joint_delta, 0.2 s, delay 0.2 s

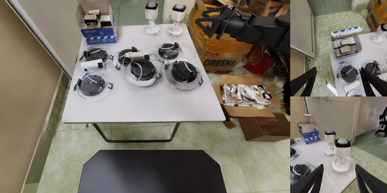R joints -66 47 80 -71 -69 29 -10, 699 -181 98, 58 81 -9, 81 -58 1, 57. L joints 84 -57 -70 116 77 47 -67, 611 263 233, 70 -11 -70, -16 -99 0, 80. Torso joints 260. Base. Camera 217 25 360, 50 0 -87, 0 -100 0

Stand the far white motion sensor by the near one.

done
